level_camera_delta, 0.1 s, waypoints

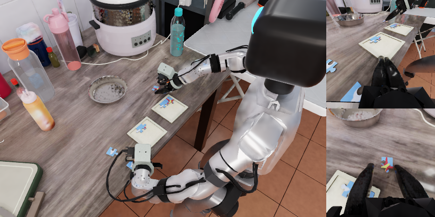R -16 718 703, -70 66 25, 34 0 94, 43. L -61 729 406, 3 36 93, 100 1 -4, 0. Camera 741, 0 78 63, 100 0 0

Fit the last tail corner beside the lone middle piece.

R498495509501502502501 L502502498497498498501
